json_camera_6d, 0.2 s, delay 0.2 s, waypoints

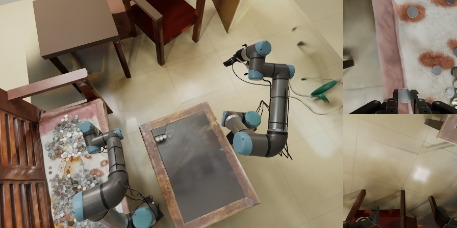R 374 -350 1284, -30 -6 95, -78 60 -20, 87. L -510 184 1451, -3 35 94, -97 20 -10, 23. Camera 1505, 0 -37 -93
{"right": {"position": [0.374, -0.350, 1.284], "rotation": [0.555, 0.801, 0.224, -0.777, 0.596, -0.204], "gripper": 0.087}, "left": {"position": [-0.510, 0.184, 1.451], "rotation": [0.222, 0.916, -0.335, -0.975, 0.198, -0.104], "gripper": 0.023}}

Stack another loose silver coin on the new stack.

{"right": {"position": [0.374, -0.350, 1.284], "rotation": [0.555, 0.801, 0.224, -0.777, 0.596, -0.204], "gripper": 0.087}, "left": {"position": [-0.340, 0.117, 1.445], "rotation": [-0.262, 0.903, -0.341, -0.965, -0.250, 0.079], "gripper": 0.000}}
